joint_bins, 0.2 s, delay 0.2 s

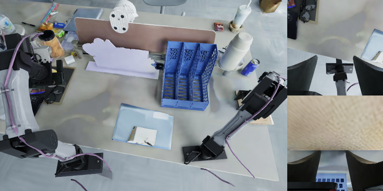R joints -50 120 86 -56 0 49, 253 -576 13, 0 0 -100, -99 16 0, 60. L joints 12 86 110 -87 6 9, 276 357 295, 44 -1 -90, 2 -100 2, 87. Camera -143 -6 874, 50 -2 -86, -7 -100 -2

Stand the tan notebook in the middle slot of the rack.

126 131 133 126 128 125 176 128 128 128 128 128 128 255
